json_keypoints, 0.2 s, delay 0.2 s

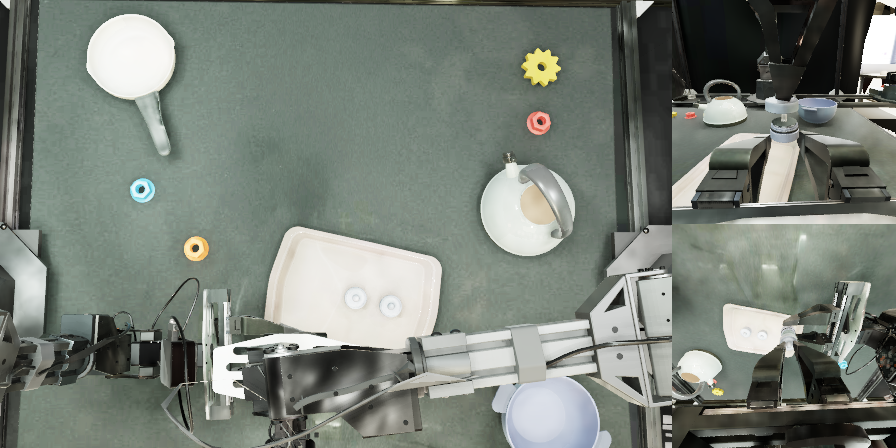R -55 37 147, 0 -1 -100, 0 100 -1, 8. L -55 40 96, 1 -100 8, -100 -1 0, 24. Camera 7 17 856, 11 -3 -99, 0 -100 3
{"right": {"points": [-55.3, 38.3, 266.7, -55.1, 23.5, 146.8, -55.1, 51.4, 146.6]}, "left": {"points": [-55.7, 159.8, 85.6, -77.0, 40.1, 95.8, -33.0, 40.4, 95.7]}}

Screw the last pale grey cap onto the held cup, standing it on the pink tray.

{"right": {"points": [-57.4, 38.6, 258.8, -57.2, 27.8, 138.9, -57.2, 47.8, 138.7]}, "left": {"points": [-55.5, 159.8, 85.5, -72.5, 40.1, 95.7, -37.2, 40.3, 95.7]}}
